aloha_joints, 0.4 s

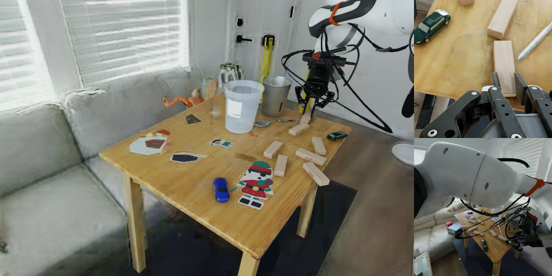R joints -33 37 -15 -77 36 73 34, 500 -284 17, -9 74 -67, 99 11 0, 24. Camera 323 605 420, 48 -71 -52, -83 -56 0
[-0.572, 0.644, -0.263, -1.336, 0.626, 1.269, 0.599, 0.27]

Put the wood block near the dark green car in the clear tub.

[-0.574, 0.608, -0.278, -1.354, 0.619, 1.243, 0.587, 0.00]
